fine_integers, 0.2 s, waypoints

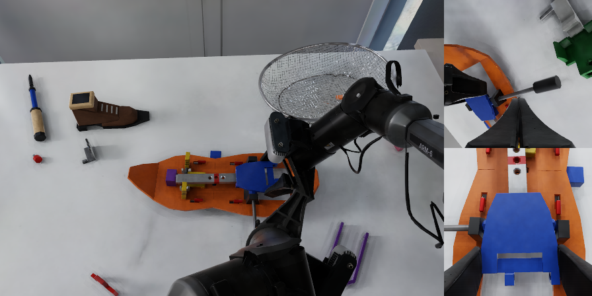R 413 -106 60, -2 58 -82, 100 1 -3, 66. L 268 -84 119, 48 -12 -87, -72 52 -47, 0. Camera 83 -6 643, 56 -2 -83, -3 -100 0
41261,-10554,6001,-18642,-18580,-5638,6560,26814,-8408,11911,-12961,23925,-4859,0

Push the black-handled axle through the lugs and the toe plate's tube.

41742,-11073,6109,-18751,-18721,-5780,2504,24707,-8507,10125,-17977,22180,-4669,0
